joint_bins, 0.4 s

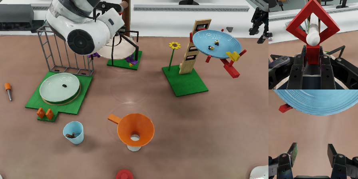R joints -7 -16 5 -125 2 110 -95, 479 -524 341, 1 0 -100, 100 10 1, 54. L joints -45 10 -1 -116 109 148 -124, 574 64 329, 91 -18 -37, -21 -98 -2, 20. Camera -134 6 728, 65 -4 -76, -2 -100 3

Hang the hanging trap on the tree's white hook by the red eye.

128 128 128 128 128 128 128 163 128 132 128 128 132 126 123 0
